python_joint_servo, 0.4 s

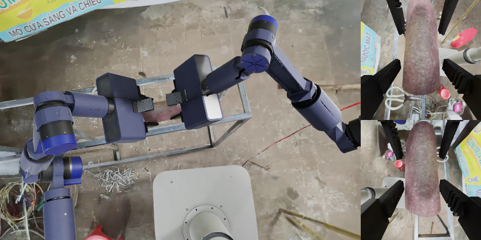R joints -8 100 46 -59 75 97 -35, 475 117 1235, -6 54 -84, 99 12 1, 48. L joints 12 82 -58 -93 -82 113 8, 467 176 1229, 7 -54 -84, -99 -13 0, 59. Camera 306 111 1952, 18 -1 -98, -8 -100 0
right.servo_j([-0.136, 1.751, 0.802, -1.023, 1.314, 1.695, -0.607])
right.gripper.move(0.048)
left.servo_j([0.201, 1.427, -1.011, -1.621, -1.424, 1.971, 0.139])
left.gripper.move(0.059)

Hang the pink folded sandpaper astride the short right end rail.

right.gripper.move(0.044)
left.servo_j([0.170, 1.416, -1.033, -1.609, -1.455, 1.992, 0.131])
left.gripper.move(0.075)
